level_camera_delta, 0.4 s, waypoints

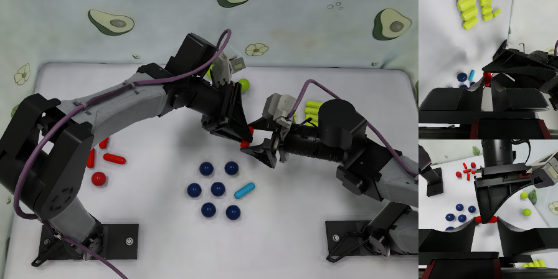R 84 702 250, -90 31 30, 32 1 95, 53. L 76 704 256, 82 54 -17, 52 -84 -15, 17. Camera 819, 0 94 33, 100 0 0

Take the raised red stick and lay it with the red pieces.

R508495499502501501519 L497487497502502497483
